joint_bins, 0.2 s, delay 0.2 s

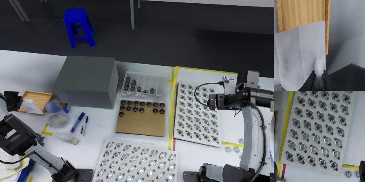R joints -12 78 97 -83 -6 -11, 279 -374 305, 45 2 -89, 2 -100 -1, 98. L joints 50 111 98 -45 21 -45, 360 671 184, 59 15 -79, 81 -7 59, 8. Camera -102 -20 943, 57 3 -82, 3 -100 -2

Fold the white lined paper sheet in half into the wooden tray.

128 128 128 128 128 128 255 120 156 165 121 123 120 0
